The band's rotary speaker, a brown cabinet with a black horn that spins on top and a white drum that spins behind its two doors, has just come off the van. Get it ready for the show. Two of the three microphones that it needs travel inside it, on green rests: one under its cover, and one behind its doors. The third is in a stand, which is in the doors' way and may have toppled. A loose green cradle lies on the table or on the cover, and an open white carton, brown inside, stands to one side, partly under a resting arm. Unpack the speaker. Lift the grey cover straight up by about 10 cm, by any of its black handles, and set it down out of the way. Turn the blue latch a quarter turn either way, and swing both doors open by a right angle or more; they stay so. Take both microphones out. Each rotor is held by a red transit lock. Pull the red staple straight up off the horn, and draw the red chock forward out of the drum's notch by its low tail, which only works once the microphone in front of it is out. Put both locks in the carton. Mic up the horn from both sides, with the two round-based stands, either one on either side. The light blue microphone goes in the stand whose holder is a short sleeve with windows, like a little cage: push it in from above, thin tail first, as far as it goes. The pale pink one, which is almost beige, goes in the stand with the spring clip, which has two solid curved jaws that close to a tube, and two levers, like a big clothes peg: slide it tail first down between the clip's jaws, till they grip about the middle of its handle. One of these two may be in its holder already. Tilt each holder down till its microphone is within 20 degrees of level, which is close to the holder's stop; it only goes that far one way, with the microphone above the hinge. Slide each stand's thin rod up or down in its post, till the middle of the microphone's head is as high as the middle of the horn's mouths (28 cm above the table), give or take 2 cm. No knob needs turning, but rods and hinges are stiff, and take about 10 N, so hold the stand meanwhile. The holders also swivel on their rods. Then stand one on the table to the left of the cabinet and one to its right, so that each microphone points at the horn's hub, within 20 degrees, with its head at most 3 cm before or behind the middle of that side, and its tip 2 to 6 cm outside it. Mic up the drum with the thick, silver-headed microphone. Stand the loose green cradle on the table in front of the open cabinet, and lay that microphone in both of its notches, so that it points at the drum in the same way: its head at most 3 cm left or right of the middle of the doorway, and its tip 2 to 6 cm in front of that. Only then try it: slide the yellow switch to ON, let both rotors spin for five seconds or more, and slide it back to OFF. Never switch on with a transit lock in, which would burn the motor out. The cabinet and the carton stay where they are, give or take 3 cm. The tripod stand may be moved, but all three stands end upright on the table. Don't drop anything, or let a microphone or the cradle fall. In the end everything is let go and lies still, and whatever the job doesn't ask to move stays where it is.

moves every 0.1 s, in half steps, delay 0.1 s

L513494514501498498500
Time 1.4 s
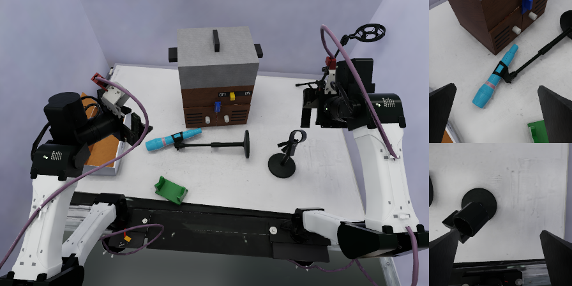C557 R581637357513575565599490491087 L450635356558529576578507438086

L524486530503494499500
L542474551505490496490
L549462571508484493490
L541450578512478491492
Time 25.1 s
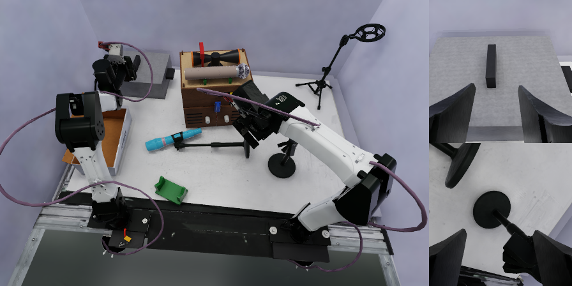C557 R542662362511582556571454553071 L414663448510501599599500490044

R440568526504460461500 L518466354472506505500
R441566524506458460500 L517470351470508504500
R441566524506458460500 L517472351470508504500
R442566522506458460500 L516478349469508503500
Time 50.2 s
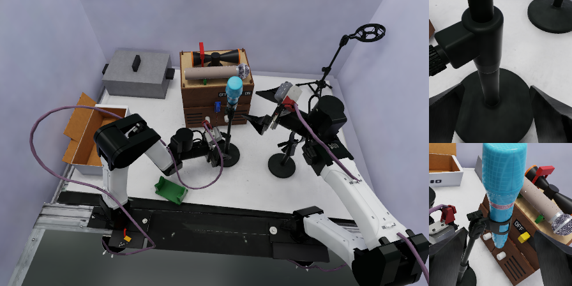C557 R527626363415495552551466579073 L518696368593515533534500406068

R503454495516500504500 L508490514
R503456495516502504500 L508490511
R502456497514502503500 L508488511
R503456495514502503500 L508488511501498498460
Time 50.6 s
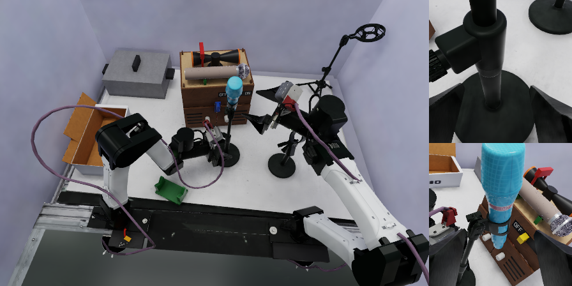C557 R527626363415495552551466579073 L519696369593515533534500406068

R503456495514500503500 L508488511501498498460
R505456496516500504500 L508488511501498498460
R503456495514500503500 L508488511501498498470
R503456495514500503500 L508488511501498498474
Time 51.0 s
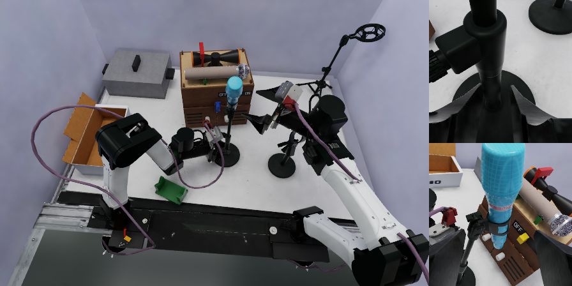C557 R527626363415495552551465579073 L519696369593515534534500406022

R502456497514502503500 L507490508501498498484
R502456497514502503500 L505490507501498498484
R502456497514502503500 L503492506501498498484
R503458495514500503500 L502492505
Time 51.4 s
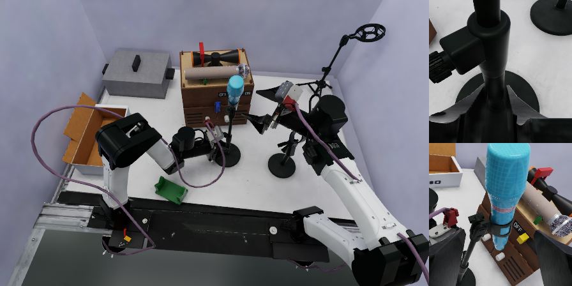C557 R527626363415495552551465579073 L520696370593515534534501406017

R505458496514502503500 L502492505
R505462496514500503500 L502492505
R503466495512500502500 L502490505
R503468495512500502500 L502490505
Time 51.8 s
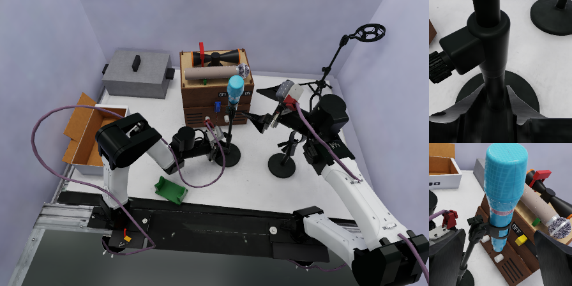C557 R527624363415494552551465579073 L520696370593515534534501406017

R502468497512500502500 L502492505
R502468497512500502500 L502492505
R502468497512500502500 L503492504
R500466496512500502500 L503492504
R502466497512500502500 L502492505
R502470497511500504500 L502492505
R502476497510500503500 L502492505
R502478497510500503500 L502492505
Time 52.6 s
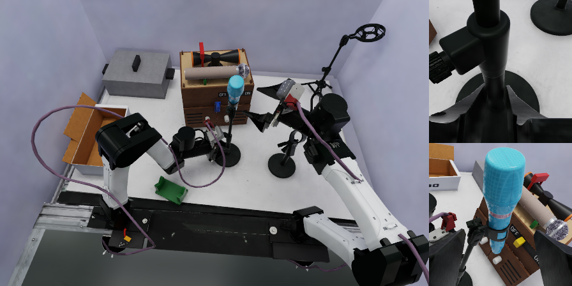C557 R527623363415493552551464578073 L520696370593515534534501406017

R502482497508500502500 L502492505
R502482497508500502500 L501492503
R502484497506500501500 L501492503
R502484497506500501500 L501492503
R502484497506500501500 L501492503
R502484497506500501500 L501492503
R502484497506500501500 L501492503
R502484497506502501500 L501492503
R502484497506500501500 L501492503
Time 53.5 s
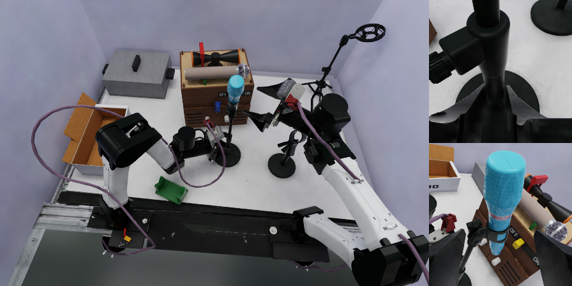C557 R527622363415492552551463578073 L520696370593515534534501406017

R502486497 L502492501
R501490498 L501492503
R501492498 L501492503
R501492498 L502492501
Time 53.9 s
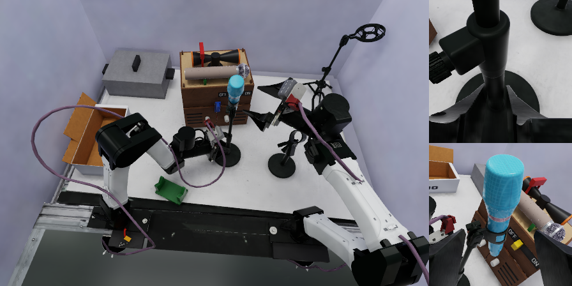C557 R527621363415491552551462577073 L520696370593515534534501406017

R501492498 L502492501
R501492498 L502492501
R500492500 L502492501
R483490509499496502500 L501492503
R469488519497490501500 L502492501
R457490528495486502500 L502492501
R452496528493482501500 L502492501
R455502518490484501500 L502492501
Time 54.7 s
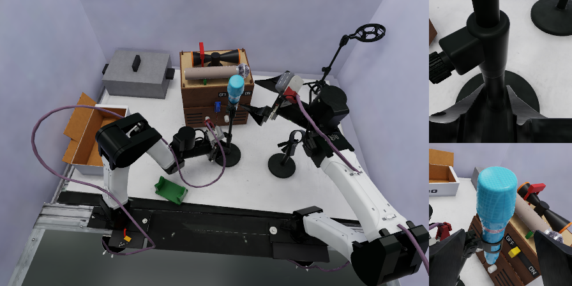C557 R525619367413491549549462579073 L520696370593515534534501406017

R462496511492484502500 L502492501
R467492506494486503500 L502492501
R471494507495488502500 L501492503
R474500506495490502500 L502492501
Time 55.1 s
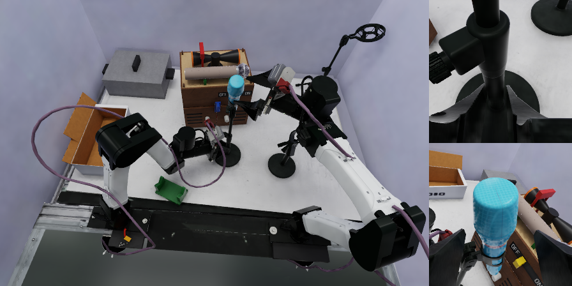C557 R520619370411493544544465583073 L520696370593515534534501406017

R474500506493490501500 L502492501
R474502506493490501500 L499494502
R474502506493492501500 L499494502
R478506502493492501500 L500494500
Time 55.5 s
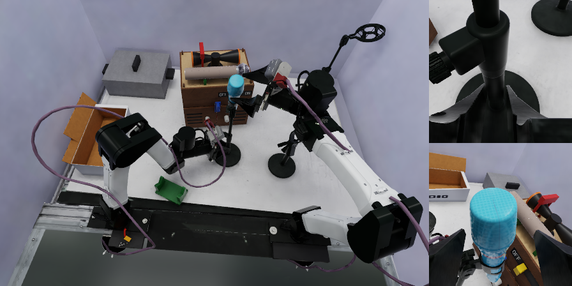C557 R518618371409493541541465584073 L520696370593515534534501406017

R485508498493494501500 L499494502
R489508499495496502500 L499494502
R490508497495498502500 L499494502
R491508500495498502500 L499494502
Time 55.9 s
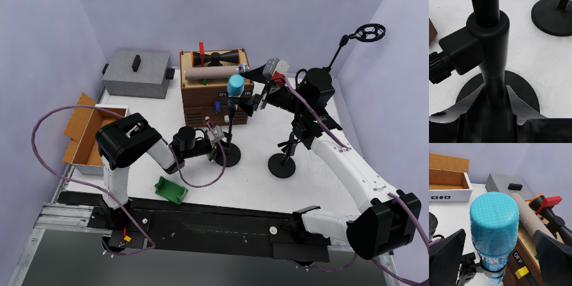C557 R516618371408493540540466585073 L520696370593515534535501406017

R491508500495498502500 L499492502
R491508500495498502460 L499494502
R491508500495498502460 L499494502
R491508500495498502460 L499494502
R493508501495498502460 L500494500
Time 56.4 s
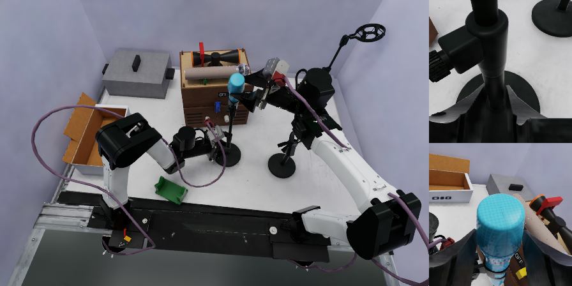C557 R516618371408493539539466585047 L520696370593515534535500406017

R493508501496498500460 L500494500
R493508501496498500460 L500494500
R493508501 L500496500
R493508501 L500494500
R493508501 L500494500
R493508501 L500494500
R493508501 L500494500
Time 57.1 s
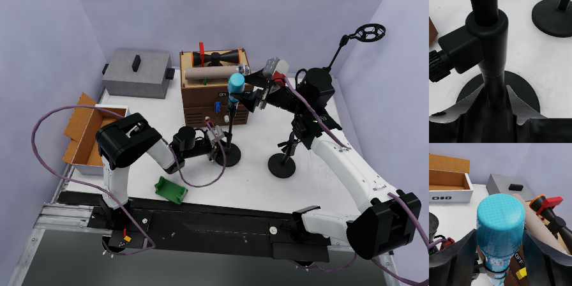C557 R516618371408493539539466586047 L520696370593515535535500406017

R494508499 L500496500
R494508499 L500496500
R496508500 L500496500
R498508499 L500496500
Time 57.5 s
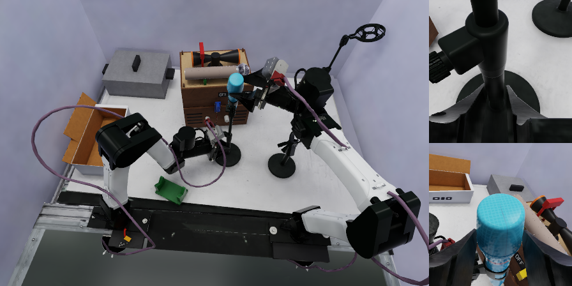C557 R516618371408493539539466586047 L520696370593515535535500406017

R498508499 L500496500
R498508499 L500496500
R498508499 L500496500
R498508499 L500496500
R498508499 L500496500
R498508499 L500496500
R498508499 L500496500
R498508499 L500496500
R500508500 L500496500
R500508500 L500496500
R500508500 L500496500
R500508500 L501496498
R500508500 L501496498
R500508500 L501496498
R500508500 L501496498
R500508500
R500508500
R500508500
R499506493508500498490 L498500499
R499504486518502496490 L497504498498502499490
R497504477532502493490 L496512495496502503490
R496502470543502490490 L493522492494502503490
R499502469554504487490 L495524488491500504490
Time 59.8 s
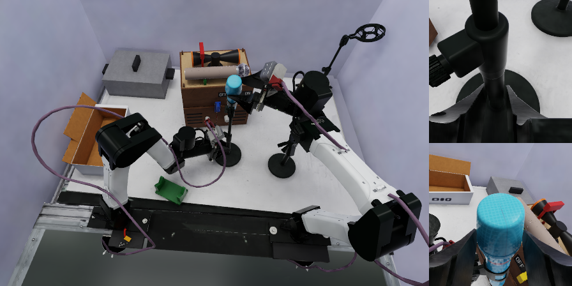C557 R514618369408491538538462584047 L520696370593515534534501406017

R500502472562504484490 L494526490487500502490
R500504475567504483490 L492526491485498503490
R501508478570504482490 L491526492485496503490
R501510478571506480490 L492526491485498503490
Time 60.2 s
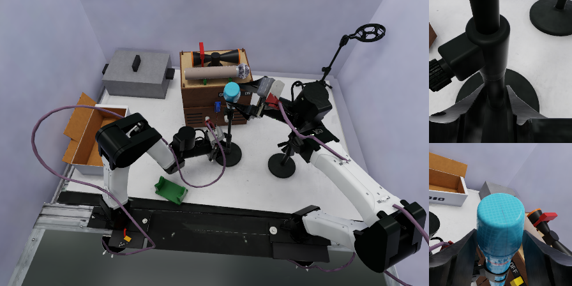C557 R513618363408487536537448577047 L520695370593515533533503406017

R503512479573508481490 L492526491485498503490
R502514480571508480490 L492528491485496503490
R504516484571510480490 L492528491485498503490
R505518487571510480490 L492528491485498503490
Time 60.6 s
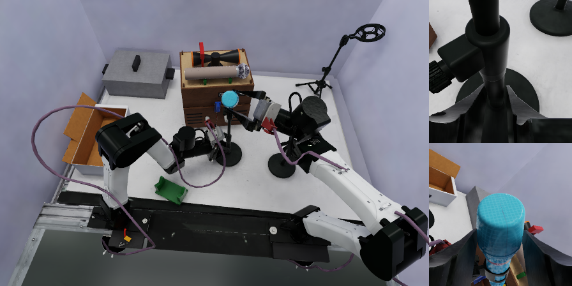C557 R512619358407483532534430563047 L520695370593514533533503406017

R504522489571512480490 L491528492485496503490
R506524490571512480490 L492528489485498503490
R507524492570514482490 L492528489485498503490
R507528495568514481490 L492528491485498503490
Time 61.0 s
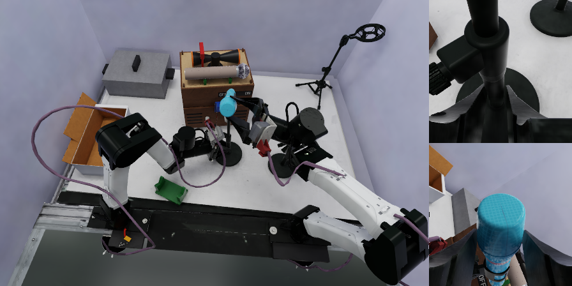C557 R510621354406481527530416545047 L520695370593514533533502406017

R506532497568514481490 L492528491486498504490
R508538498565514482490 L492530491486498504490
R507540499564514481490 L492530491486498504490
R510534503551512483490 L492530491486498504490
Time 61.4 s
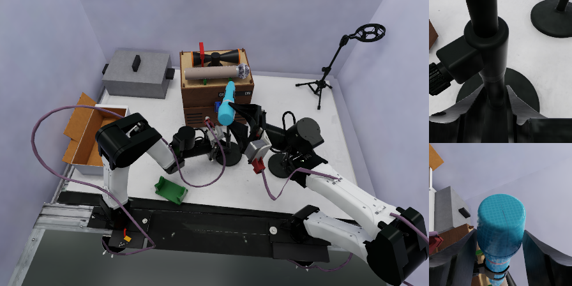C557 R510625351405479523527407525047 L520695370593514534534501406017

R508534507544512483490 L492528491488498505490
R508534509538512485490 L492530491488498505490
R507536508538510485490 L492530491488498505490
R507538508534512485490 L492530491488498505490
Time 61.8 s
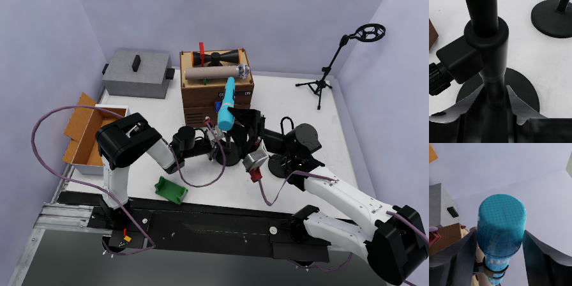C557 R509627349404479520524404512047 L520695370593514534534501406017

R508538511527510485490 L492530491488498505490
R507538513520510486490 L492530491488498505490
R506540517514510487490 L492528491488498505490
R506538517511510488490 L492528491488500505490
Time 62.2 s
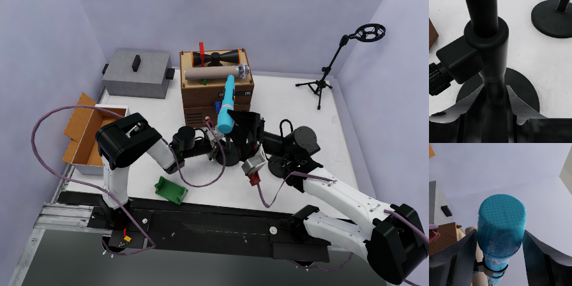C557 R509628348404479519522403505047 L520695370593514534534501406017

R506536517511510488490 L492528491488500505490
R508534518509510489490 L492528491488500505490
R508534518509510489490 L492528491488500505490
R509534517509510489490 L492528491488500505490
R506534517509510489490 L492528491488500505490
R508534518509510489490 L494528490488500505490
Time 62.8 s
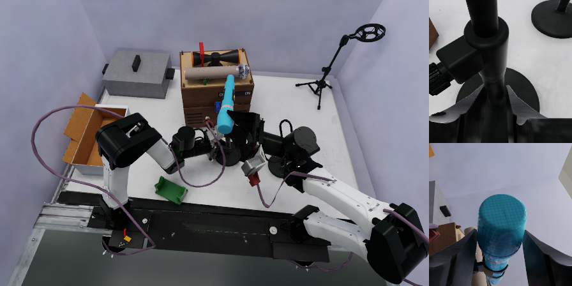C557 R509628348404479518522403503047 L520695370593514534535501406017

R508536518509510489490 L494528490490500506490
R508536518507510488490 L496526491490500506490
R508536518507510488490 L495526493490500506490
R508536518507510488490 L495526493490500506490
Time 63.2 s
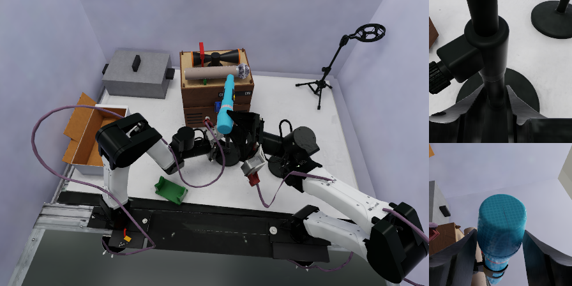C557 R509628348404479518522403503047 L520695370593514534535500406017

R508536518507510488490 L495526493490500506490
R508536518507510488490 L495526493490500506490
R508536518507510488490 L494526494490500506490
R508534518506510490490 L494526494490500506490
R507528516505508491490 L495526493492500507490
R507528516505508491490 L496526491492502507490
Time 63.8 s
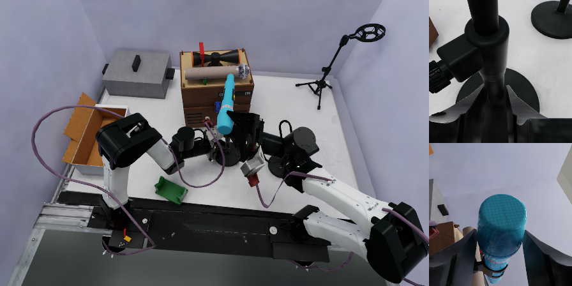C557 R509629348404479518521402501047 L520695370593513534535500406017

R507526516505508491490 L495526493492500507490
R507526516504508493490 L495526493492500507490
R508524514504508493490 L495526493492500507490
R508524514504508493490 L495526493492500507490
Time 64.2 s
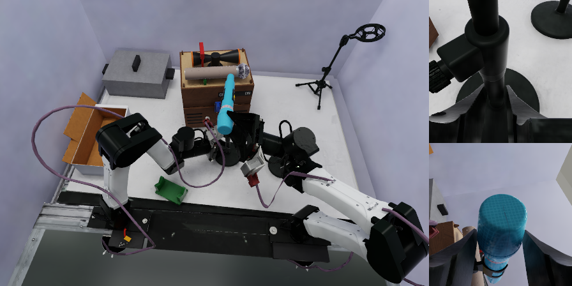C557 R509629348404479518521402500047 L520695370593513534535500406017

R508522514504508493490 L494526494492500507490
R507524516502508492490 L494526494492500507490
R507524516502508492490 L494526494492500507490
R507524516502508492490 L495526493492500507490
R507524516502508492490 L495526493492500507490
R507524516502508492490 L495526493492500507490
R507524513502508492490 L494526494492500507490
R507524513502508492490 L494526494492500507490
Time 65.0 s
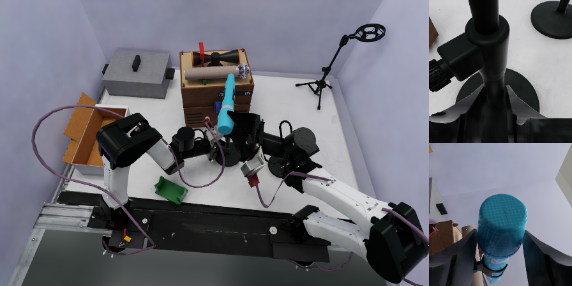C557 R509629349404479519521402499047 L520695370593513534535500406017

R506524515501508494490 L494524494492500507490
R506526515499506493490 L495524493492500507490
R506524515499506493490 L495524493492500507490
R507512516493506496490 L499510497498500503490
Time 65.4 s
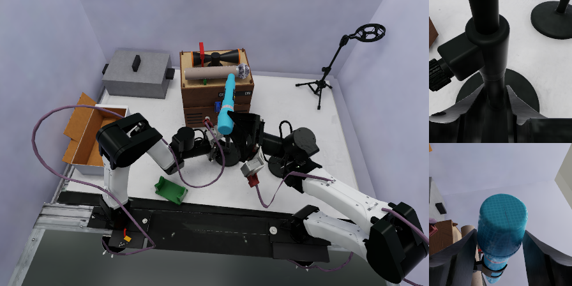C557 R510629349404479519521402498047 L520695370593513535535499406017

R507504516487506499490 L503494504503500502490
R508494518481506501490 L503494504
R508486523476506502490 L503496504
R508484523477506503490 L503496504
R508486518482506504490 L503496504
R506488515487506502490 L503496504
R507490513487506502490 L503496504
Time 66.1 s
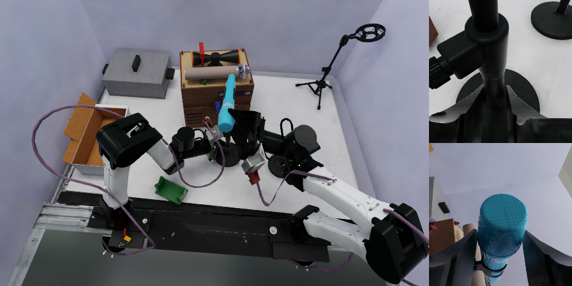C557 R510628350404480520521402502047 L520695370593513535535499406017

R507490513487506502490 L503496504
R507490513487506502490 L503496504
R504490514487506502490 L503496504
R504490514489506503490 L503496504
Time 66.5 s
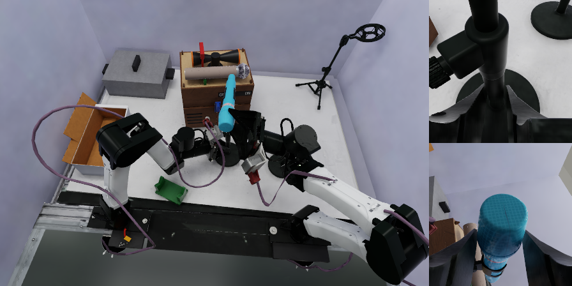C557 R510628350404480521521402503047 L520695370593513535535499406017

R504490514489504503490 L503496504
R505490512490504501508 L501496503
R503490511490504501500 L501496503
R503490511490504501500 L501496503
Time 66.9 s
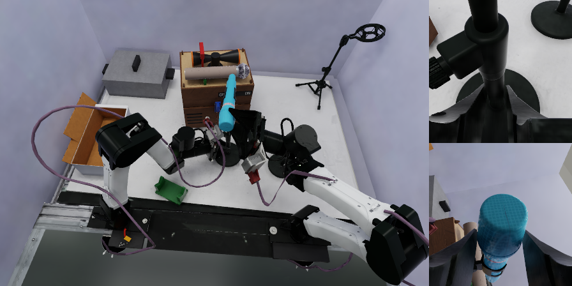C557 R510628350404480521522402503047 L520695370593514535535499406017

R501492510490504501500 L501496503
R501492510490504501500 L501496503
R501492510490504501500 L501496503
R501490510490502501518 L501496503
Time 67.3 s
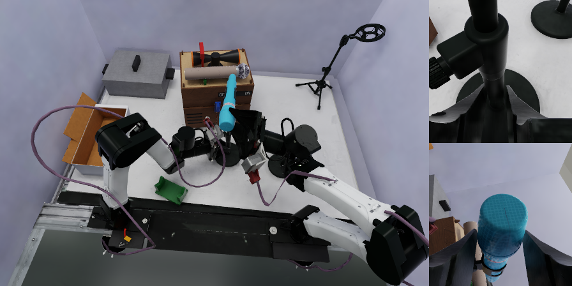C557 R510628350405480522522402503047 L520695370593514534535499406017

R501492510490502501518 L501496503
R501488510492502502514 L501494503
R502478505497502505500 L501494503
R502476505497502505500 L500494504
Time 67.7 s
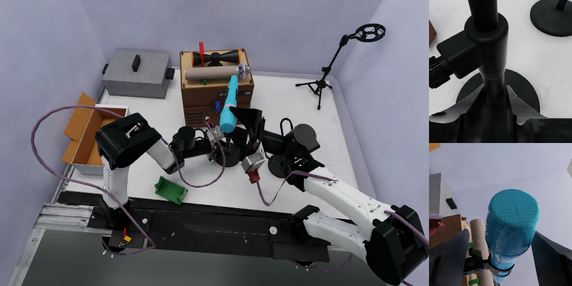C557 R510630351404483523519402507065 L520696370593515534534500406017

R502476505497502505500 L500494504
R500476504497502505500 L501494503
R500476504497502505500 L500494504
R502476505497502505500 L500494504
R521480500497502505500 L500494504
R540484495497502505500 L501494503
R567490487493500505500 L501494503
R579492469490496506500 L501492503
